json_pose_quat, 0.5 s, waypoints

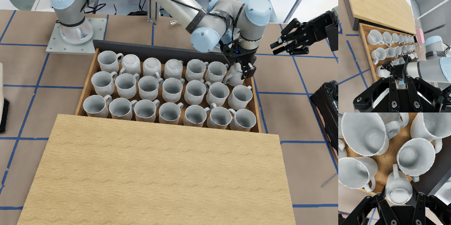R 270 369 91, -7 15 -99, -93 -36 1, 75. L 320 426 274, 2 -75 -66, -28 -64 72, 26. Camera 878 14 795, -49 7 -87, 2 100 7
{"right": {"position": [0.270, 0.369, 0.091], "rotation": [0.045, -0.820, 0.566, 0.071], "gripper": 0.075}, "left": {"position": [0.320, 0.426, 0.274], "rotation": [0.406, 0.902, -0.126, 0.070], "gripper": 0.026}}

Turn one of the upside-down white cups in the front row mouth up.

{"right": {"position": [0.270, 0.369, 0.136], "rotation": [0.046, -0.820, 0.566, 0.071], "gripper": 0.035}, "left": {"position": [0.316, 0.426, 0.274], "rotation": [0.517, 0.844, -0.109, 0.085]}}
